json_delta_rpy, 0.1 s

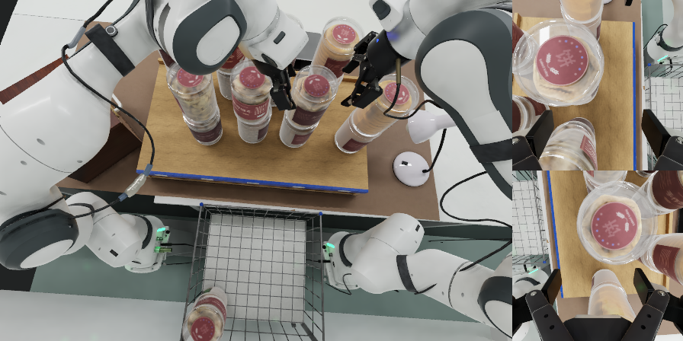R 364 -204 466, 3 26 -97, 100 -5 2, 87. L 345 -80 458, -1 -46 -89, -100 -3 3, 88. Camera 2 -1 970, 27 -2 -96, 8 -100 4

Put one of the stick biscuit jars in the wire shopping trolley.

{"right": {"position": {"x": 4.5, "y": -1.8, "z": -0.1}, "grip": 1.00}, "left": {"position": {"x": 4.9, "y": -1.9, "z": -0.2}, "rotation": {"roll": -0.2, "pitch": -0.2, "yaw": -0.1}}}
